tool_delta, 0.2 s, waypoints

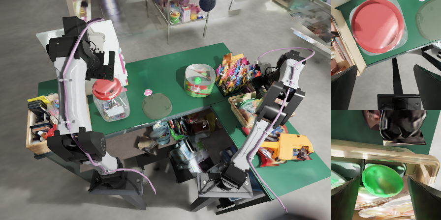R 495 737 569, -8 96 28, 93 -3 36, 72. L -253 512 486, -1 82 58, 100 4 -4, 86. Camera 834, -1 84 55, 100 1 0

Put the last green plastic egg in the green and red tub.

R501500497499501499500 L500500500500500500501
